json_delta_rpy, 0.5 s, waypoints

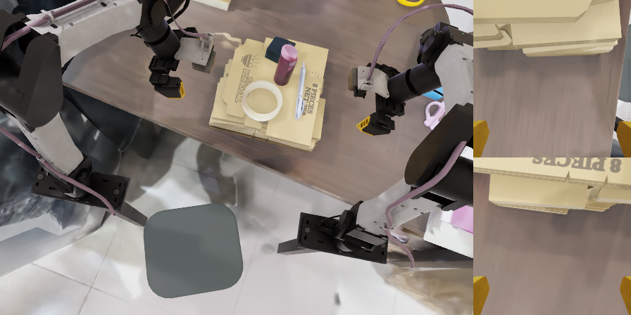R 289 -286 116, -6 44 -90, 100 9 -3, 94. L 284 118 106, -7 -41 -91, -100 7 5, 94. Camera -113 -23 867, 28 -1 -96, 19 -98 6

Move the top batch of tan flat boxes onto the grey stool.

{"right": {"position": {"x": 0.4, "y": 6.4, "z": -0.8}, "rotation": {"roll": 0.9, "pitch": -0.1, "yaw": 1.3}}, "left": {"position": {"x": -1.3, "y": -8.1, "z": 8.1}, "rotation": {"roll": -1.9, "pitch": -1.1, "yaw": -0.5}}}
